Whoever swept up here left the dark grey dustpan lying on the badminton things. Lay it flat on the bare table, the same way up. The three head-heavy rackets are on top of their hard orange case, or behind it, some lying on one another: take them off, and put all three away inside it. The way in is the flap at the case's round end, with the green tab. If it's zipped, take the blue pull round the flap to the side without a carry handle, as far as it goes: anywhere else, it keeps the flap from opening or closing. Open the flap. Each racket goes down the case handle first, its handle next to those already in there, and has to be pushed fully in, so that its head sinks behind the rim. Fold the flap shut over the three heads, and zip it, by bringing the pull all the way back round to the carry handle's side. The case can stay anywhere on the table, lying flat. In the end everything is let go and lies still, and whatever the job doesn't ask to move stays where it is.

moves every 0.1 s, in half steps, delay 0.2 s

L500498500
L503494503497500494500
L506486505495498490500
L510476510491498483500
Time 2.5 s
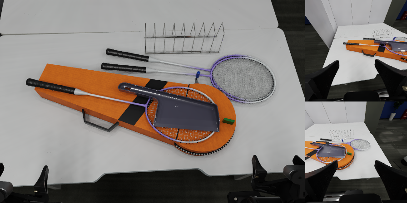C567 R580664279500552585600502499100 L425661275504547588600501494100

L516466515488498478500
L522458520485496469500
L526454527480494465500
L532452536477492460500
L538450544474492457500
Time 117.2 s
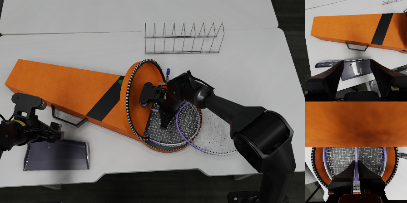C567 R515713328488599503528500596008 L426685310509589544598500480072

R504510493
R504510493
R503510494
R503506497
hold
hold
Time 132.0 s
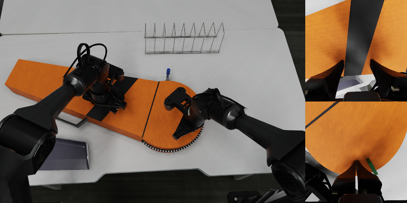C567 R533706314494600505572501570000 L464707332498600496591500458072

L476568458476504514500
L476568461478504515500
R500454503 L476568461478504515500
R497408509 L476568461478504515500
R490402534504502501514 L476568461478504515500
R484414556507504507508 L476568461478504515500
R481446573510506510510 L475568460478504515500
R479468581510506510505 L476568458476504514500
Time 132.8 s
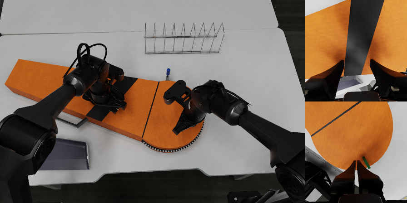C567 R532695319494600508571499570009 L464707332498600496591500458072

R477480580509506511500 L476568461478504515500
R473482582509506511509 L476568461478504515500
R472480586510506512508 L476568461478504515500
R468478587512506514500 L476568461478504515500
R468478587512506517509 L476568461478504515500
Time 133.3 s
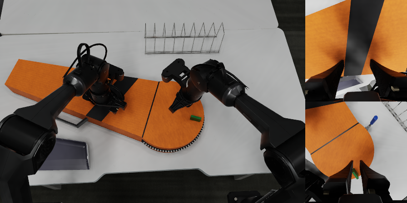C567 R529693335490599514574498568021 L464707332498600496591500458072

R470478582512506517509 L476568458476504514500
R473478573510504515505 L476568458476504514500
R475478562510504512500 L475568460478504515500
R480480542507504510500 L476568461478504515500
R483480533506504508506 L476568461478504515500
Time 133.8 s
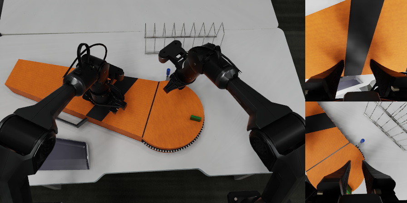C567 R525692350484597521576498566030 L464707332498600496591500458072

R483480530506504508506 L476568461478504515500
R483480530506504508500 L476568461478504515500
R485480527503502508500 L476568461478504515500
R487480526503502508500 L475568460478504515500
R487480523503502508500 L475568460476504514500
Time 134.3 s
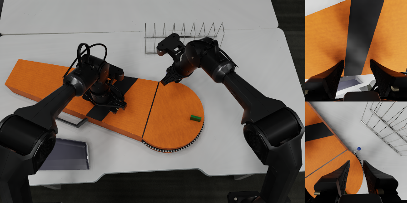C567 R523692356483596523576498565035 L464707332498600496591500458072

R488482519503502508500 L476568461478504515500
R488482516502502507500 L476568461478504515500
R489482512503502506500 L475568460478504515500
R490482507503502506500 L475568460478504515500
R492482503 L476568461478504515500
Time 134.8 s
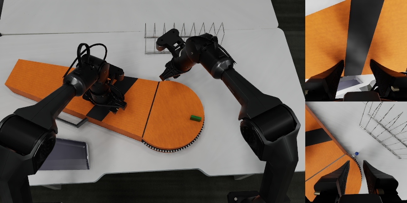C567 R522692360481595525576498564035 L464707332498600496591500458072

R492482503 L476568461478504515500
R492482503 L476568461478504515500
R492482503 L476568461478504515500
R493484504 L476568461478504515500
R496486502 L477568460476504514500
R497490500 L475568460476504514500
R499494499 L475568460478504515500
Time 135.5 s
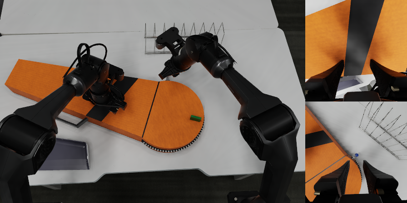C567 R521691360480594526577499564035 L464707332498600496591500458072

R501494499 L476568458478504515500
R501496499 L476568461478504515500
L476568461478504515500
L476568461478504515500
L476568461478504515500
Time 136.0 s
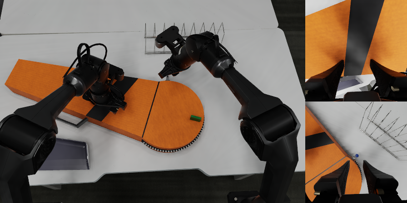C567 R521690360479594526577499564035 L464707332498600496591500458072

L476568461478504515500
R493528510493500496500 L476568461478504515500
R487554523490500493500 L475568460478504515500
R481574532487500491500 L476568458476504514500
R488576522488500489500 L476568461478504515500
R495564512491500492500 L476568461478504515500
R500550503497500494500 L476568461478504515500
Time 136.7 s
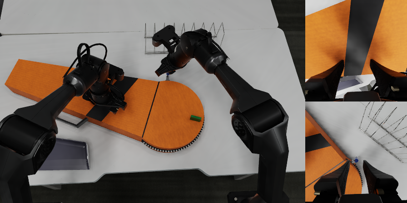C567 R518698365481596521578501563035 L464707332498600496591500458072

R499542501 L476568461478504515500
R499532501 L476568461478504515500
R499526501 L475568460478504515500
R500522500500498497464 L476568458476504514500
R500520500500498497464 L476568461478504515500
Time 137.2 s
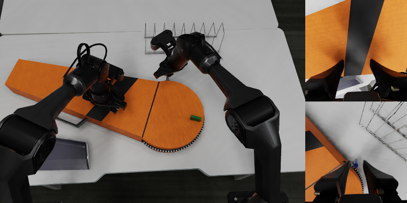C567 R518703365483596520578501563035 L464707332498600496591500458072

R500518500500498497479 L476568461478504515500
R501518501500498497487 L476568461478504515500
R501518501500498497487 L476568461478504515500
R501516501500498497487 L476568461478504515500
R525530491496498496490 L475568460478504515500
R550544478491498495490 L476568458478504515500
R565556468486498492490 L476568461478504515500
